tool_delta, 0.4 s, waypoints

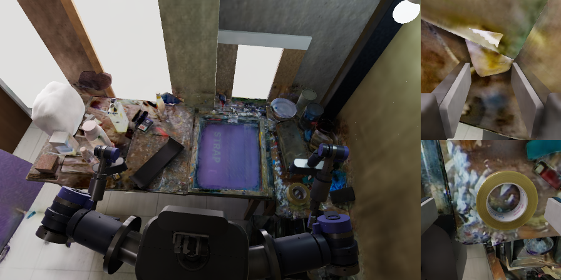R 498 1199 531, 3 100 4, 99 -2 -11, 90. L -518 1353 590, 0 100 0, 94 0 33, 32. Camera 1371, 2 85 53, 100 -2 0

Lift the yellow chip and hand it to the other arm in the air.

R498500501500500500500 L494497500500500500492
